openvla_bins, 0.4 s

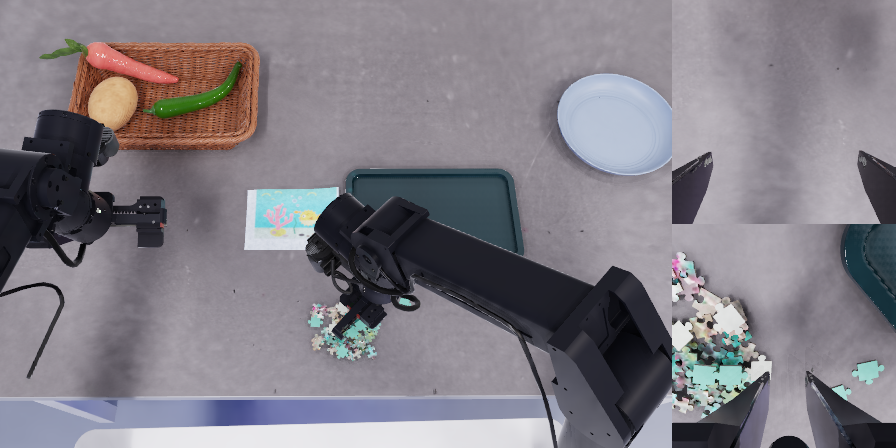R 59 111 847, 0 40 92, 68 -67 29, 21. L -285 11 769, -2 19 98, 100 -1 2, 87. Camera 848, 1 -41 -91

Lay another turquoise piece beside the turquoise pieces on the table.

98 134 124 133 107 75 62 128 128 128 128 128 128 255
